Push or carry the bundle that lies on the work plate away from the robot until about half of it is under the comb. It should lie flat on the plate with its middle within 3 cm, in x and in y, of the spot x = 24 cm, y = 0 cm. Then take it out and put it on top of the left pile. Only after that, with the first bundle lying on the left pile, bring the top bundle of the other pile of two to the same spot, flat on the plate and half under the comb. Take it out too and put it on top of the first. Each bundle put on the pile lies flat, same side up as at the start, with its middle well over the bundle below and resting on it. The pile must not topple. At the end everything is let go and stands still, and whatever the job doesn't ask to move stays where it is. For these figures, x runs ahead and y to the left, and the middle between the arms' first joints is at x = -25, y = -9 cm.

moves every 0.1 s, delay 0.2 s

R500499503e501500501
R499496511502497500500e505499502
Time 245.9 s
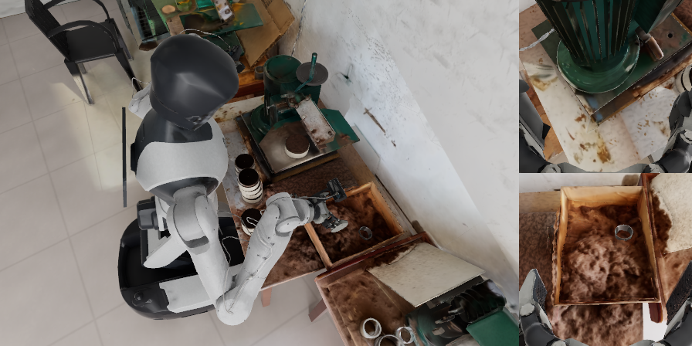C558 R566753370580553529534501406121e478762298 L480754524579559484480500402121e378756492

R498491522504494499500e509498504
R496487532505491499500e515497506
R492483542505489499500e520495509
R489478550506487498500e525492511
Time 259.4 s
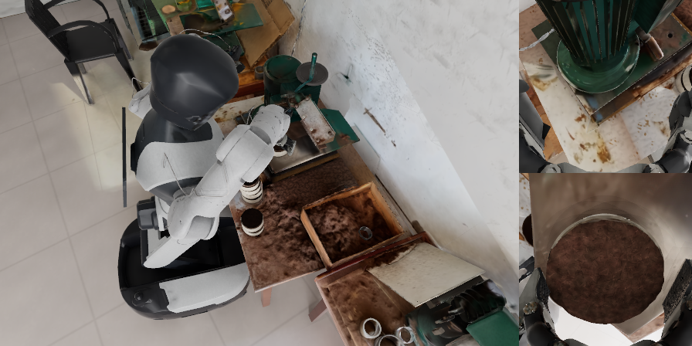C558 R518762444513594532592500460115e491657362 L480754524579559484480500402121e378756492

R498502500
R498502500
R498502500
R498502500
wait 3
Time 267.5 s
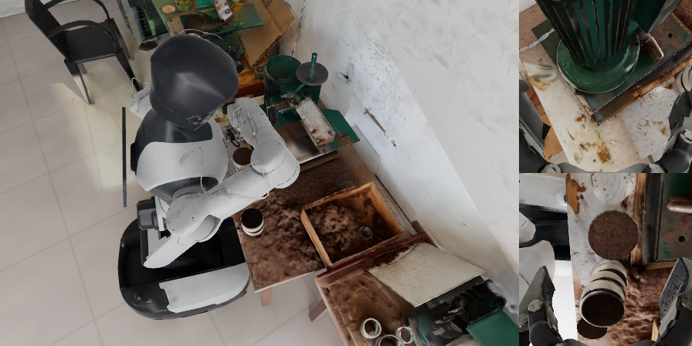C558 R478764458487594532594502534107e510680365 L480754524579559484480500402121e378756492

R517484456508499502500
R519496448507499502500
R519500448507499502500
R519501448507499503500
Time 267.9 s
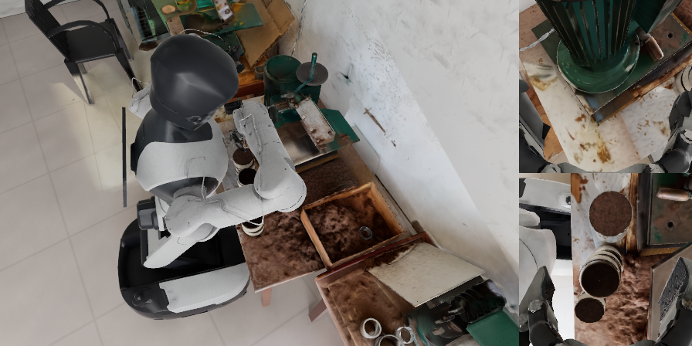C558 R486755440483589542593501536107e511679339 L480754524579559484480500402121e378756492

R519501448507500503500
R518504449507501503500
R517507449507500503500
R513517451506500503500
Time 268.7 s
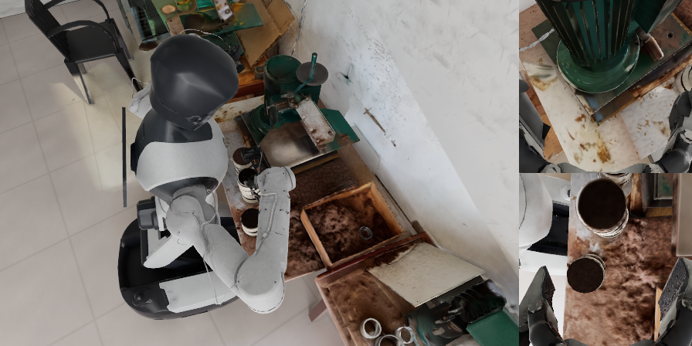C558 R498767401477580556592499538107e496702291 L480754524579559484480500402121e378756492

R490550477
R487551480
R487551480499499502500
R488547482
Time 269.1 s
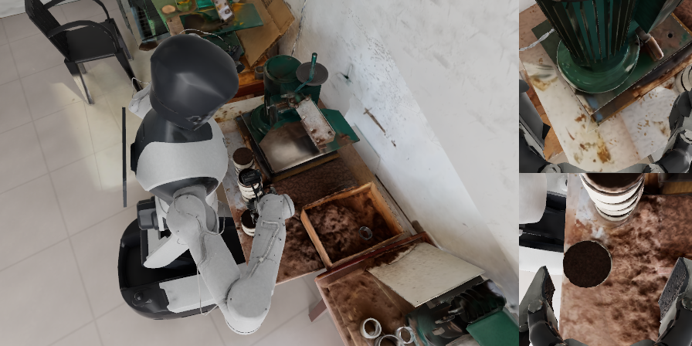C558 R496785393477579557592499539107e489711285 L480754524579559484480500402121e378756492

R490544483499499502500
R492534487
R494526490
R497513495
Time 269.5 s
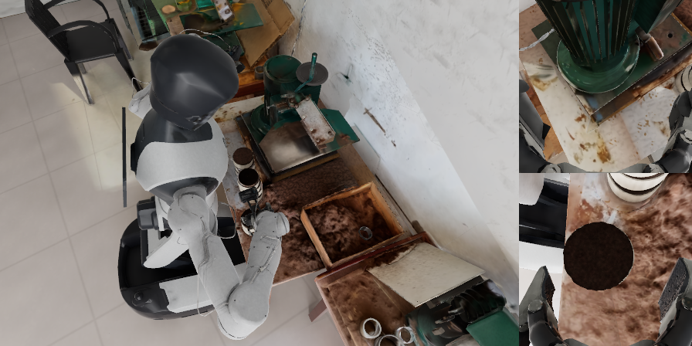C558 R492803386475579556592501540107e487717283 L480754524579559484480500402121e378756492

R498504497
R500500500
hold
hold
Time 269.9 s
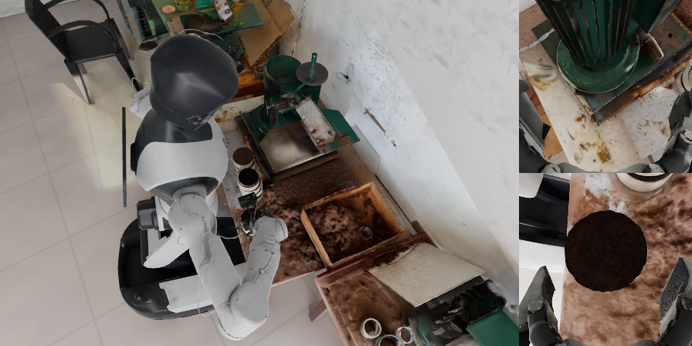C558 R492805385475579556592501540107e487718283 L480754524579559484480500402121e378756492

R500510499500499500513
R500517498500499500513
R499519497500500500508
R498515498
R498512498
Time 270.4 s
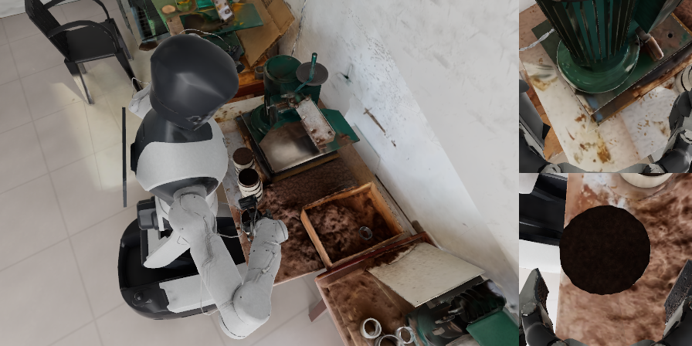C558 R492810385475579556592500540119e489719284 L480754524579559484480500402121e378756492

R499510499
R500508499
R500508499
R500508499
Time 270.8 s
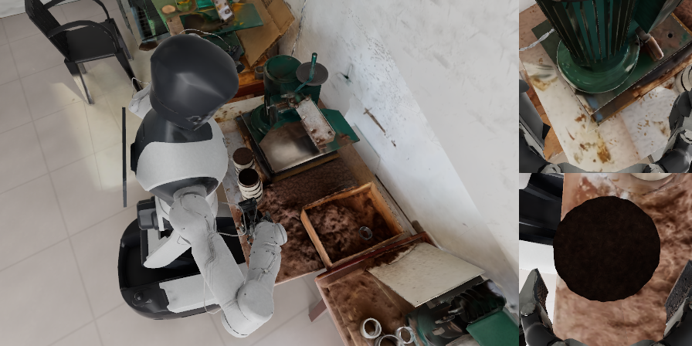C558 R491814384475579556592501540119e491720285 L480754524579559484480500402121e378756492

R499508499
R499505499
R500502500
hold
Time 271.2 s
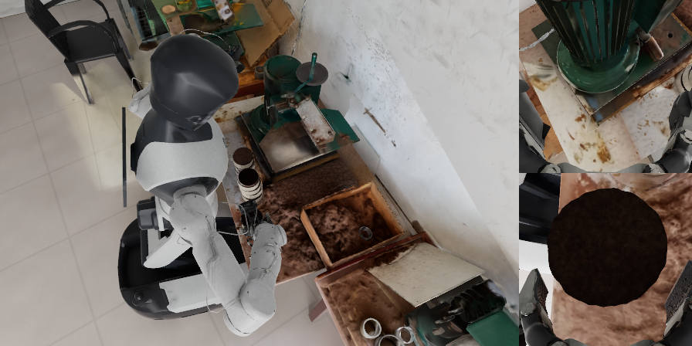C558 R491817384475579556592501540119e492720286 L480754524579559484480500402121e378756492

hold
hold
hold
R500500500500500500460
R500500500500500500460
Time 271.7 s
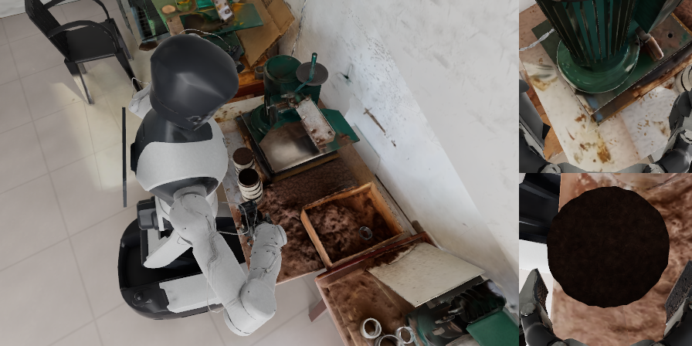C558 R491817384475579556592501540119e492720286 L480754524579559484480500402121e378756492

R500500500500500500460
R500500500500500500460
R500500500500500500460
R500500500500500500460
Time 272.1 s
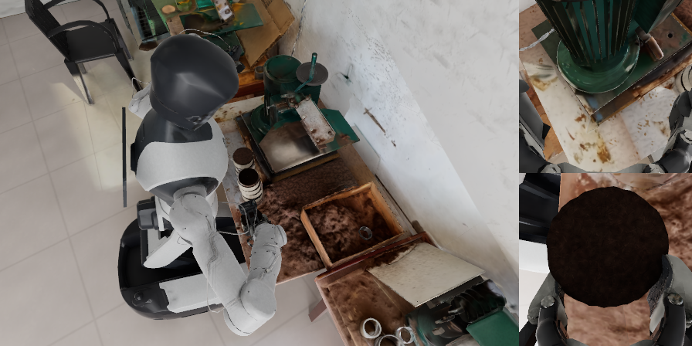C558 R491817384475579556592501540083e492720286 L480754524579559484480500402121e378756492

R500500500500500500460
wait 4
R500487500
R500473500
R508456506501501499490
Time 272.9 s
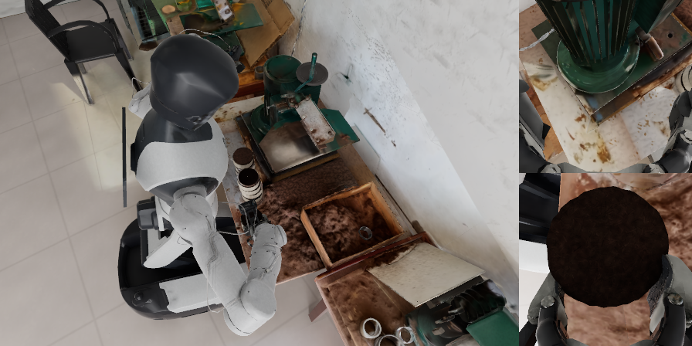C558 R491816383474579555591502540083e490720285 L480754524579559484480500402121e378756492

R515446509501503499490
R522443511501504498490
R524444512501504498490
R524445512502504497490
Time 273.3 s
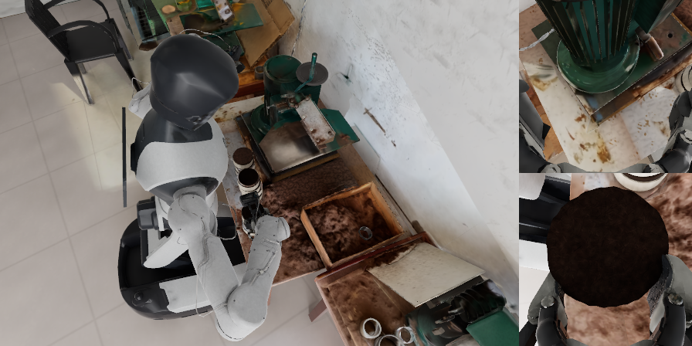C558 R495797386475579556593504536083e486716282 L480754524579559484480500402121e378756492

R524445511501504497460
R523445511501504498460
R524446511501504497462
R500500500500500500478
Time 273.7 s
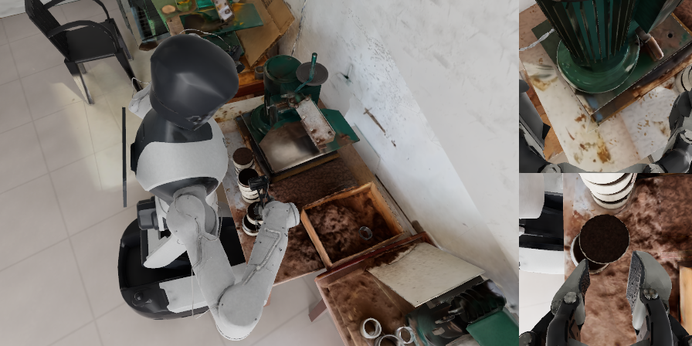C558 R504772391479578559596503529012e485711282 L480754524579559484480500402121e378756492

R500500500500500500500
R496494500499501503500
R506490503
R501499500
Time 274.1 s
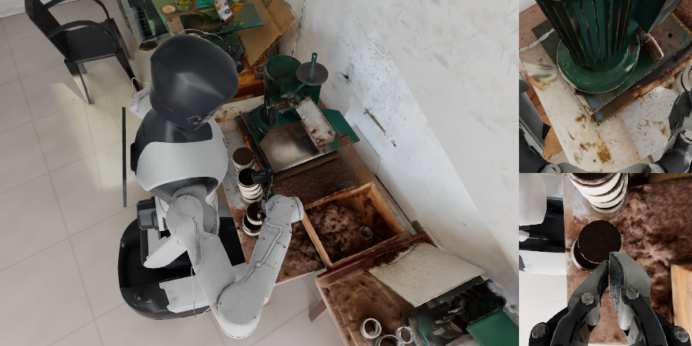C558 R505770391480578559596503529000e486709283 L480754524579559484480500402121e378756492

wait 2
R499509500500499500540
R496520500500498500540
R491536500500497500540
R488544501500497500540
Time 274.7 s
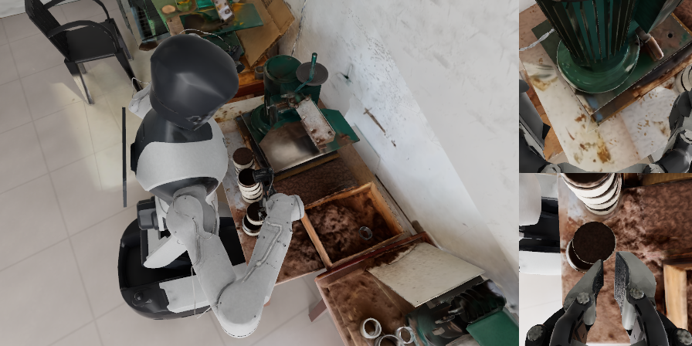C558 R505773391480579559595502530029e487709283 L480754524579559484480500402121e378756492

R485548500499497502540
R485549500499497502540
R487544500500497501540
R487539500500497501534
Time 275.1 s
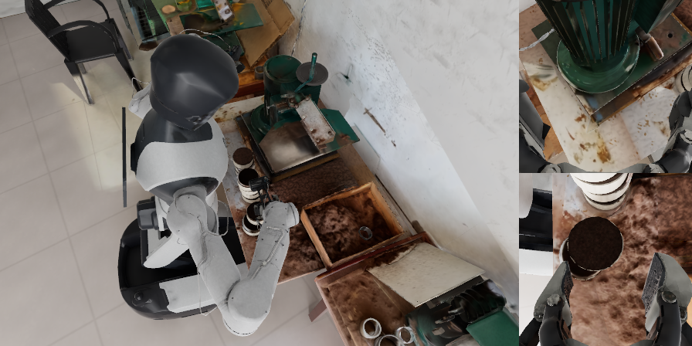C558 R502792392479579558594500534086e491713286 L480754524579559484480500402121e378756492

R490530500499498501519
R491524499499498501507
R495513499
R497505499
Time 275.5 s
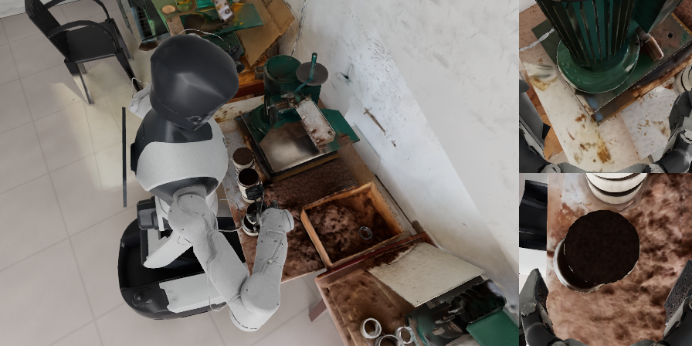C558 R498804392478579557593499537119e495716288 L480754524579559484480500402121e378756492

hold
hold
R499511500
R498518499
R497520498499500502500
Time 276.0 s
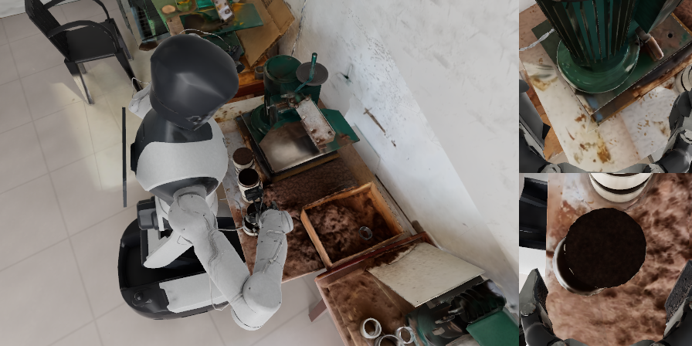C558 R498807392477579557593499537119e497717290 L480754524579559484480500402121e378756492

R497516499
R498513499
R498510499
R498509499
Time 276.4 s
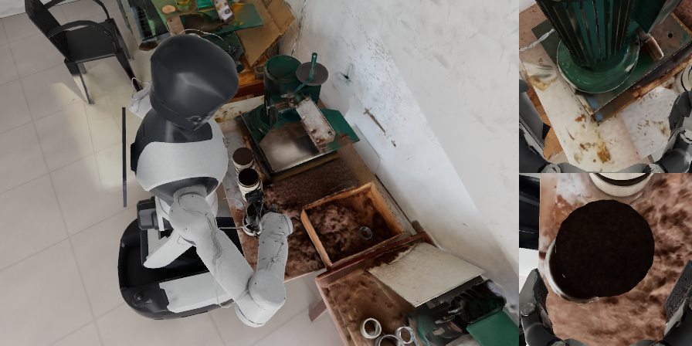C558 R498813392476579557593501537119e499719292 L480754524579559484480500402121e378756492

R498508499
R498508499
R499508499
R498507499
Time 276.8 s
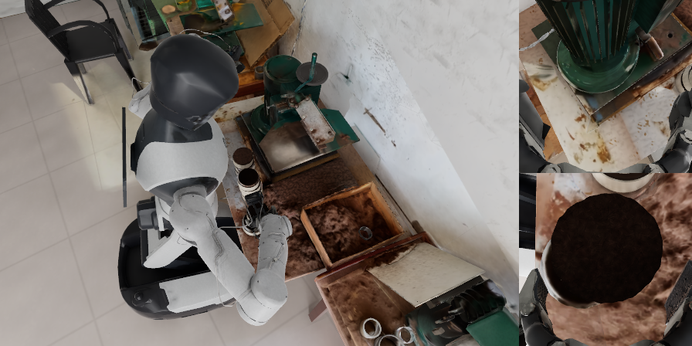C558 R497816392476579557593501537119e500720293 L480754524579559484480500402121e378756492

R498504499
R499502500
R499501500
hold
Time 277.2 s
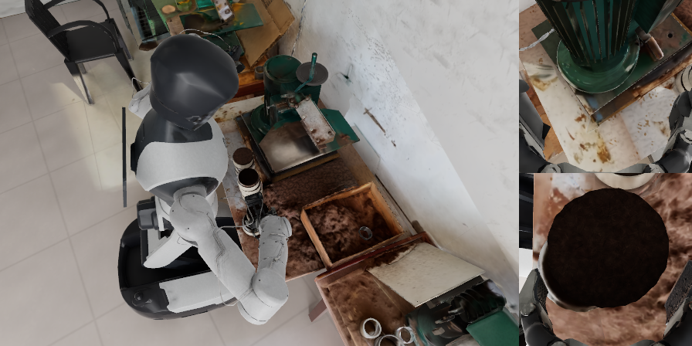C558 R497817392476579557593501537119e500721293 L480754524579559484480500402121e378756492

hold
R499500500500500501460
R499500500500500501460
R499500500500500501460
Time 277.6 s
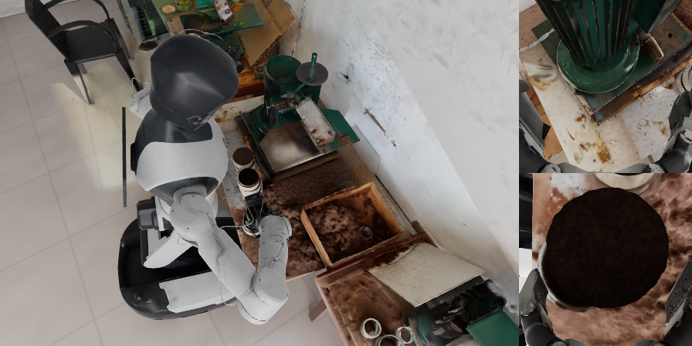C558 R497817392476579557593501537107e500721293 L480754524579559484480500402121e378756492

R500500499500500500460
R500500499500500500460
R500500499500500500460
R500500500500500500460
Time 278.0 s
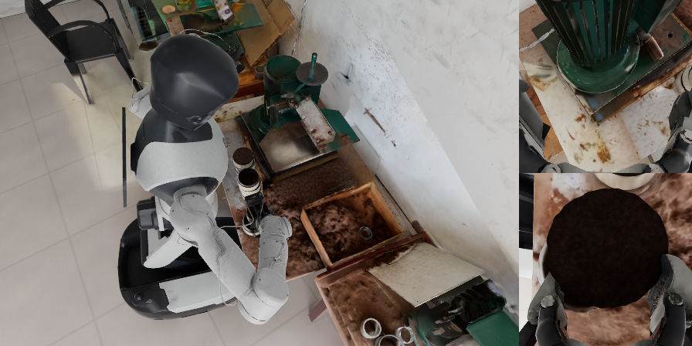C558 R497817392476579557593502537084e500720293 L480754524579559484480500402121e378756492

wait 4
R500487500
R500475500
R506457503501502500490
R512447504501503499490
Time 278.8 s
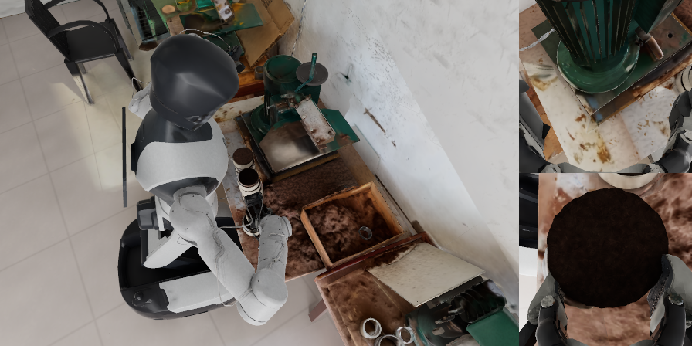C558 R496813391475579556593503537084e498719291 L480754524579559484480500402121e378756492

R517442506502504498490
R519443506502505498490
R520443505501505497490
R519443505501504497490
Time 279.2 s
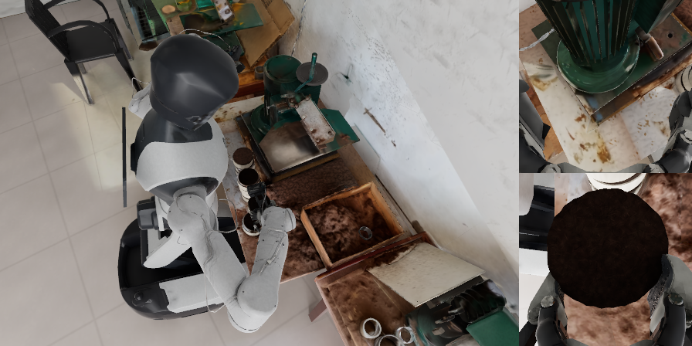C558 R501793392477579557595504532084e492713287 L480754524579559484480500402121e378756492

R518443505502504498490
R519443505501505498490
R521445511501509497490
R523447517501512497490
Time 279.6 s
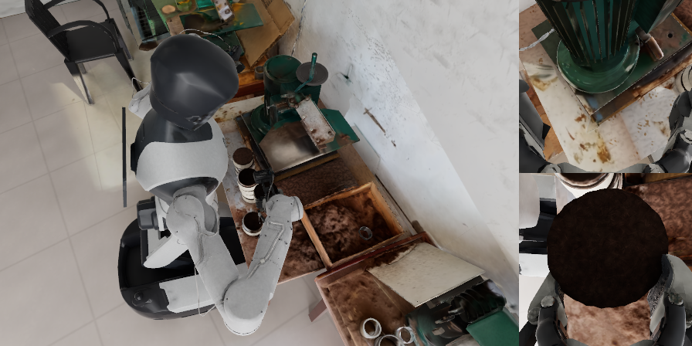C558 R506771393481579559597505525084e489707285 L480754524579559484480500402121e378756492

R519461526501516498490
R518474534500520497490
R511488537500519499490
R509495538500518499490
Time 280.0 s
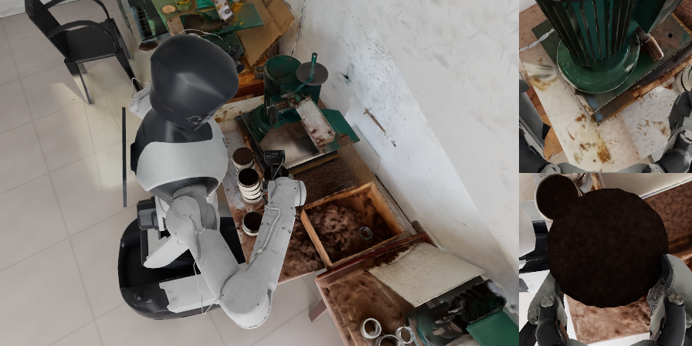C558 R516755403499579562600503499084e493698290 L480754524579559484480500402121e378756492

R508499537500519499490
R506500538500519499490
R506500538500519500490
R507500539500519500490
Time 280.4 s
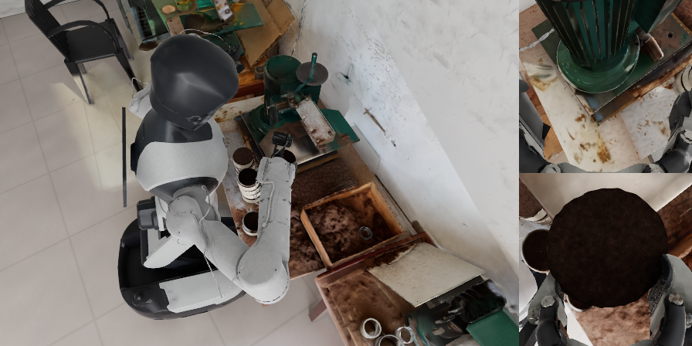C558 R521754418518579559595502468084e504690304 L480754524579559484480500402121e378756492

R508501537500520500490
R507502535500520500490
R506505533500519500490
R505506531501519500490
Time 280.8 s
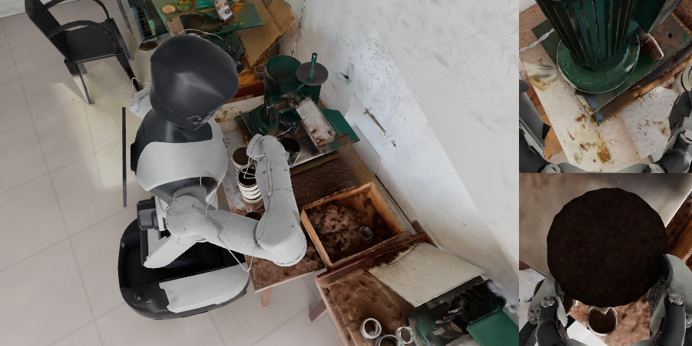C558 R525755432536579549580501439084e512685325 L480754524579559484480500402121e378756492

R505507527501518500490e487460556
R511504521499518497490e479457555
R512501516499514497490e482472543
R508500512499509497490
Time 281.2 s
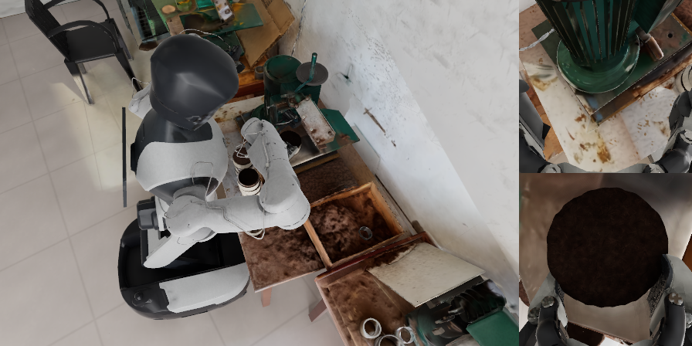C558 R527759442546580539560504420084e513680345 L480754524579559484480500402121e378756492

R505498506500505498490
R501498504
R500498502e497496502
R500499502e497496501
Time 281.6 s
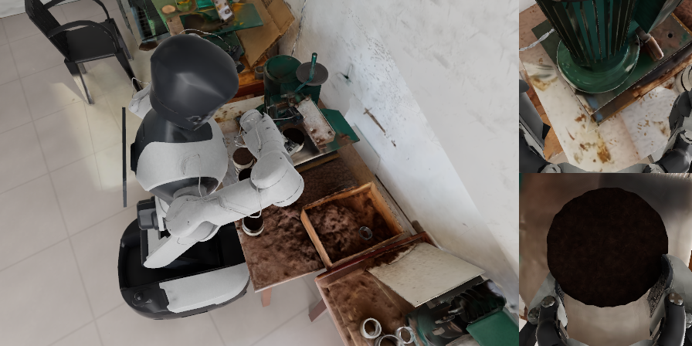C558 R529760445551579534554501416084e510675354 L480754524579559484480500402121e378756492

R501498501
R501497501
R500498501
R500498501
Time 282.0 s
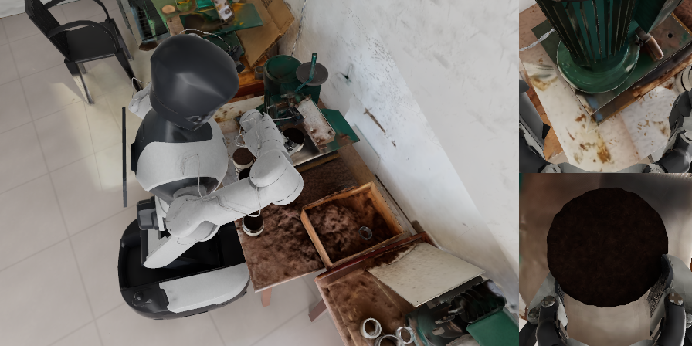C558 R529760445551579534554501416084e509674355 L480754524579559484480500402121e378756492

hold
hold
hold
hold
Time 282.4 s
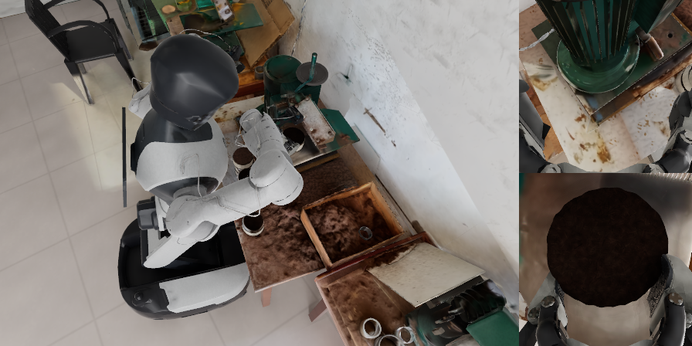C558 R529759445552579534554501416084e509674356 L480754524579559484480500402121e378756492

R508505503500503500490
R516511505500506500490
R519512504499508501490e494497518
R519508503499507501490e489491518
R513504500499504499490
R511504499499503500490
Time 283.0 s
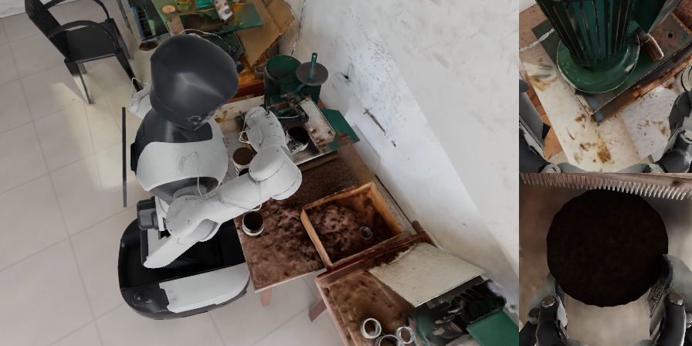C558 R536761449554578530546502411084e508674360 L480754524579559484480500402121e378756492

R511504501499504501490e488490513
R512504501499504501490e485487516
R507504497
R507503497499502500490
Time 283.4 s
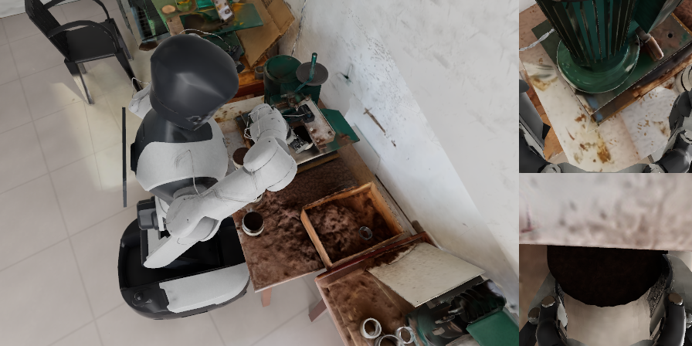C558 R541762450556578527542502409084e504671365 L480754524579559484480500402121e378756492

R506504499e488492511
R507504500499502500490e484490514
R507503497498503500490
R507503498499503500490
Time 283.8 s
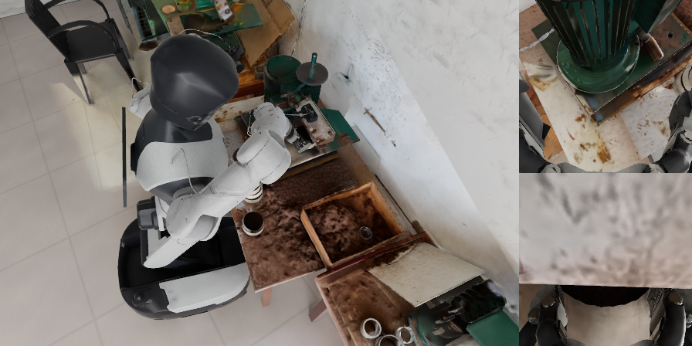C558 R543762450556578527540502408084e501668368 L480754524579559484480500402121e378756492

R506504498
R503504498e494497506
R501504498e494496505
R500503497
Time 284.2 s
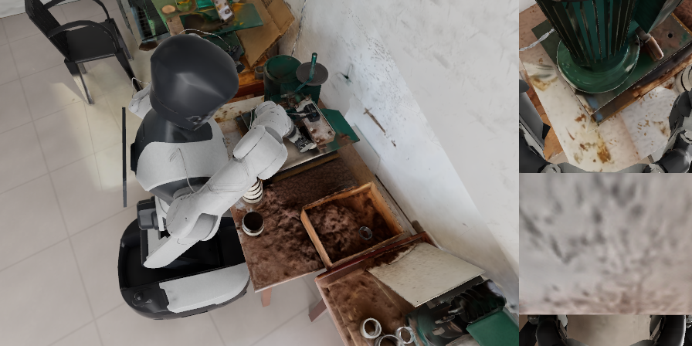C558 R545762451557578525538502407084e499668370 L480754524579559484480500402121e378756492

R500503497
R500503498
R500503498
R500503498
R499502498
R499502498
R499502499
R499502499
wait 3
R500502499
R500503500
R500503500
R500503499
R500503499
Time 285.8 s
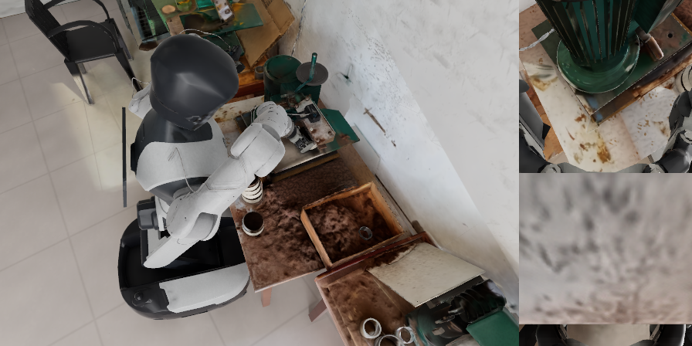C558 R546762450558578525538502407083e498666370 L480754524579559484480500402121e378756492

R500503500
R500502500
R500502499
R499503499
R499502499
R499502499
R499502499
R499502499
R499502500
R499502500
R488501497500497501490
R477500495500494501490
R468499494499492501490
R464499494499490501490
R463495496500485501490
R465491497500480501490e487482480
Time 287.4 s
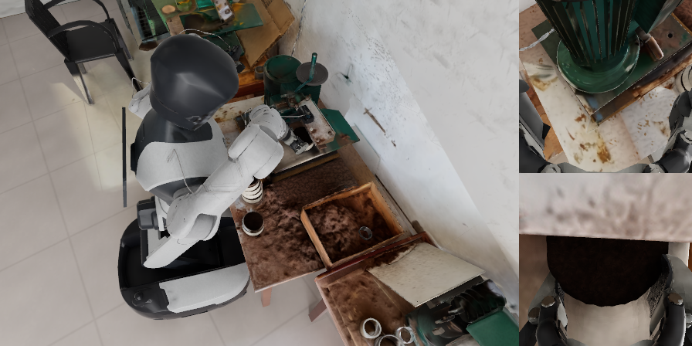C558 R534762447553579531549501413083e495662365 L480754524579559484480500402121e378756492

R469487499500478500490e486483478
R475483500501478498490
R476482504502479498490
R474484506502479498490
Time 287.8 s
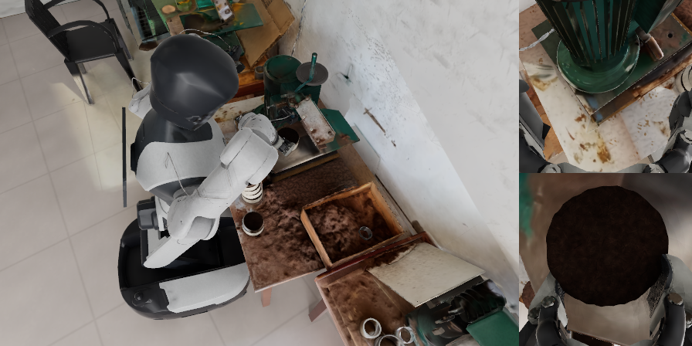C558 R521760446541580544571502430083e492658359 L480754524579559484480500402121e378756492

R471487510502478498490
R469490513502478498490
R466492516502478499490
R465493516501478499490
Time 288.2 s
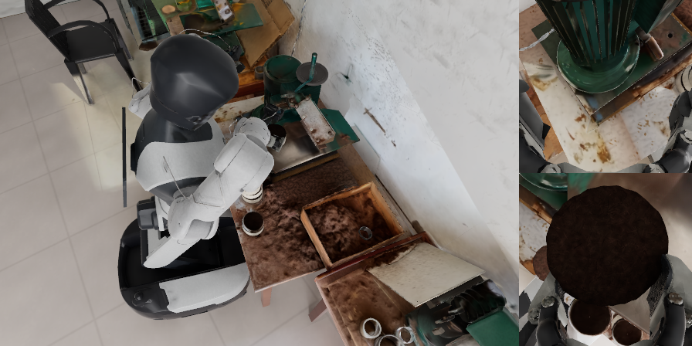C558 R508757448525580555590502456083e490655354 L480754524579559484480500402121e378756492

R466493517502478498490
R465494517502477498490
R464495516501477499490e505504505
R465495517502478499490e507506507
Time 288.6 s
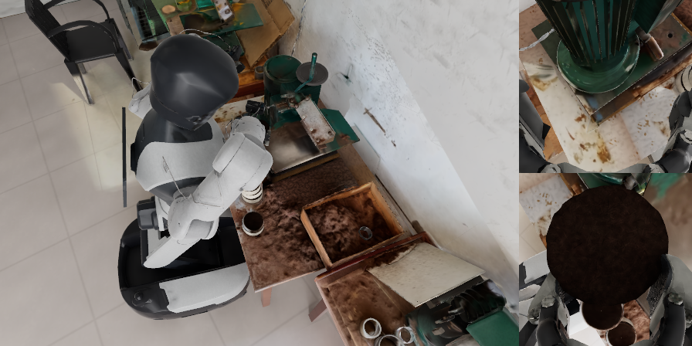C558 R493756453506579560599502487083e490655355 L480754524579559484480500402121e378756492

R465499518502478500490
R464505517501478500490
R477525513502486499490
R488542509502493499490
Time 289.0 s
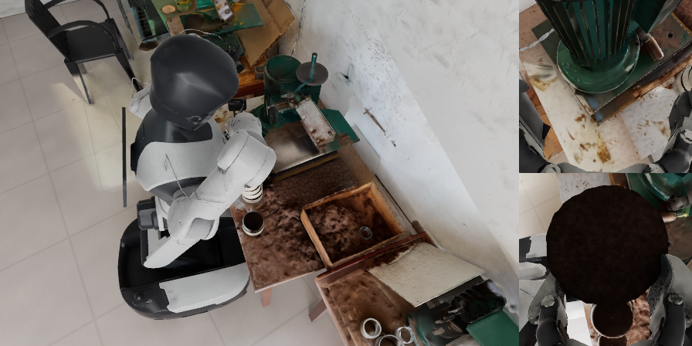C558 R478758458486580559598503519083e492658361 L480754524579559484480500402121e378756492

R496553501
R500553501e525536525
R507547496501503500490e528536513
R510540492501506502490
